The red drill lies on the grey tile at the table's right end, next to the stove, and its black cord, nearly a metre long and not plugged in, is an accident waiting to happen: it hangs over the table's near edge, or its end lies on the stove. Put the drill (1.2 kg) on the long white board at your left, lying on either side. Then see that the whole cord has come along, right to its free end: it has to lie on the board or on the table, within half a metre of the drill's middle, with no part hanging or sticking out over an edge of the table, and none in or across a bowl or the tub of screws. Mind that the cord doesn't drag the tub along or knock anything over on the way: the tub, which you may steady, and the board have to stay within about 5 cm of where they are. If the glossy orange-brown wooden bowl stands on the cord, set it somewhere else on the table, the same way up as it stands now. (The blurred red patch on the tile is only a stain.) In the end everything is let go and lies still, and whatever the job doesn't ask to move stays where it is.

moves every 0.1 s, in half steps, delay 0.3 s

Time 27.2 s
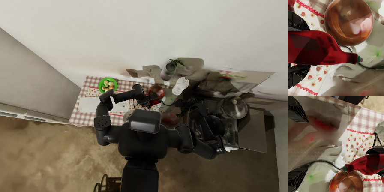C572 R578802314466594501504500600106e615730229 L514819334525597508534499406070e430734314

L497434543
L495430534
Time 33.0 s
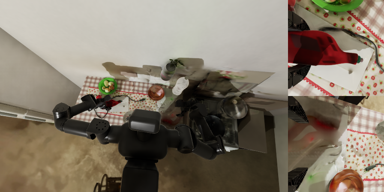C572 R578802314466594501504500600106e615730229 L409831332523596513547501412070e372700279

L497502495498500499532
L493506486496498499517
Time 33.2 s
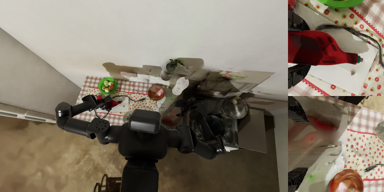C572 R578802314466594501504500600106e615730229 L409834331523597513547501412071e373702280

L493506488498498501505
L493506488
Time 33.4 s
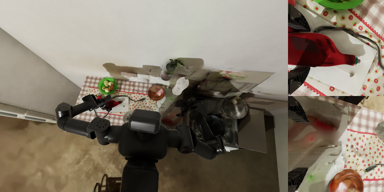C572 R578802314466594501504500600106e615730229 L409834333523596513547501412094e373703280

L498504491
L498504493
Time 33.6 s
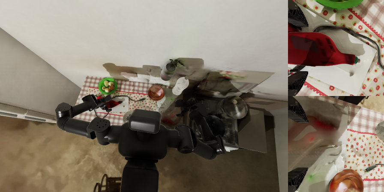C572 R578802314466594501504500600106e615730229 L409834332523596513548501412105e373703280

L494480490
L488456491
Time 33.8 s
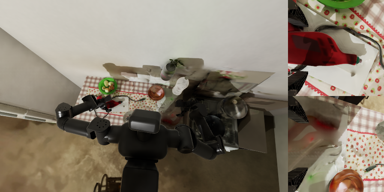C572 R578802314466594501504500600106e615730229 L408834332523596513548501412106e373703279

L483430495
L487416501
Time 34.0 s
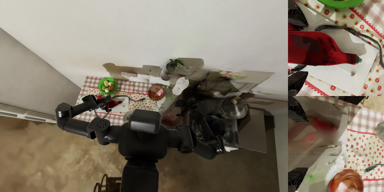C572 R578802314466594501504500600106e615730229 L409834331523597512548500412106e372702279

L487412503
L487414503
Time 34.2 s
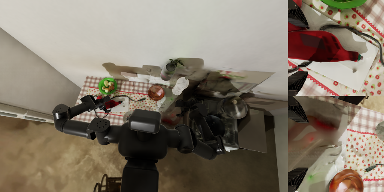C572 R578802314466594501504500600106e615730229 L406829329522597511548499412105e371699275

L489428503
L493444504
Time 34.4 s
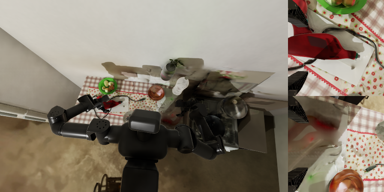C572 R578802314466594501504500600106e615730229 L405821328522597511548499412105e369694270

L497470505
L500488506
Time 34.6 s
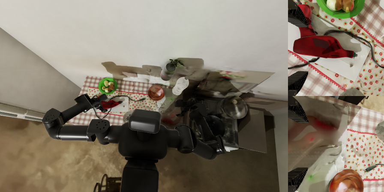C572 R578802314466594501504500600106e615730229 L403813327523597511548499412105e368691265

L501496504
L501496504
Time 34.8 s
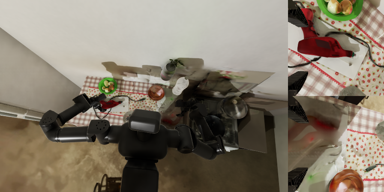C572 R578802314466594501504500600106e615730229 L402808327523597512548499412105e368689262

L501498504
L500498506
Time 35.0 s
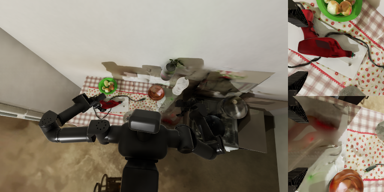C572 R578802314466594501504500600106e615730229 L402808327523597512548500412105e367688262

L501498504
hold
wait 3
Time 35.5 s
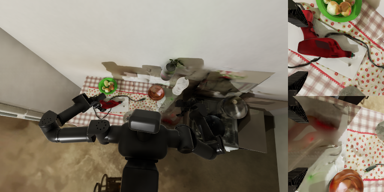C572 R578802314466594501504500600106e615730229 L402807328523597512548500412105e367688262

hold
hold
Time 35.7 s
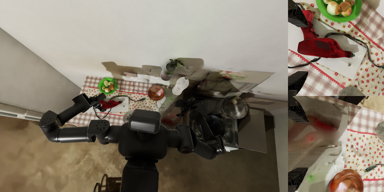C572 R578802314466594501504500600106e615730229 L402807328523597512548500412105e367688262

hold
hold
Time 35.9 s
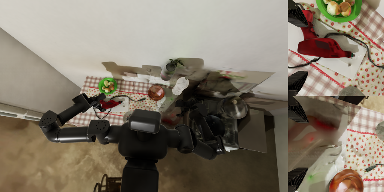C572 R578802314466594501504500600106e615730229 L402807328523597512548500412105e367688262

hold
hold
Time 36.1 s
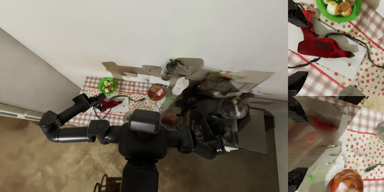C572 R578802314466594501504500600106e615730229 L402807328523597512548500412105e367688262

hold
hold
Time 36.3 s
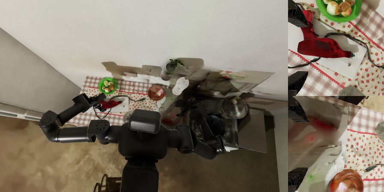C572 R578802314466594501504500600106e615730229 L403807328523597512548500412105e367688262

hold
hold
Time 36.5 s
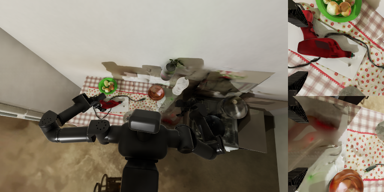C572 R578802314466594501504500600106e615730229 L403807328523597512548500412105e367688262

done
